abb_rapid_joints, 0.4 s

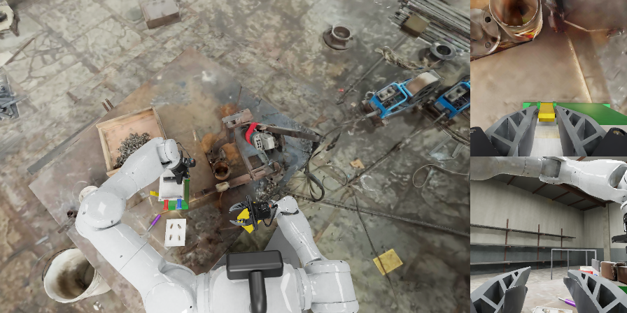R joints -92 -76 72 -81 34 -18 89, 254 47 169, -16 93 32, 99 17 0, 39. L joints 156 47 -129 -83 -47 16 -53, 457 239 140, 0 -20 -98, -100 -1 1, 16. Camera 51 39 1213, 41 -2 -91, -5 -100 -1
T_ROB_R: MoveAbsJ [-91.6,-76.3,72.2,-81.1,34.2,-18.3,88.7], vmax, fine, tool0;
T_ROB_R: g_MoveTo 39.1;
T_ROB_L: MoveAbsJ [156.3,46.7,-128.9,-82.9,-46.9,15.6,-53.1], vmax, fine, tool0;
T_ROB_L: g_MoveTo 16.0;

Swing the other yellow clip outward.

T_ROB_R: g_MoveTo 38.0;
T_ROB_L: MoveAbsJ [158.5,49.2,-130.5,-83.7,-48.5,17.3,-50.4], vmax, fine, tool0;
T_ROB_L: g_MoveTo 9.6;
